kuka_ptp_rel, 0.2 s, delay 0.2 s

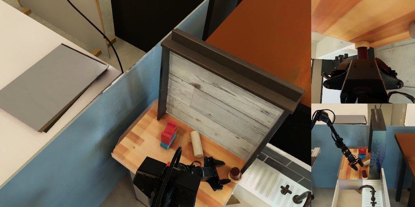R joints 15 34 33 -111 45 -20, 372 -21 64, 64 -54 -54, 67 74 5, 45. Camera 35 -24 843, 44 34 -83, 60 -80 0

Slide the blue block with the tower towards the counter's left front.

PTP_REL {A1 1.80, A2 -1.15, A3 -0.21, A4 5.22, A5 -2.34, A6 4.32}
GRIP(46.0)
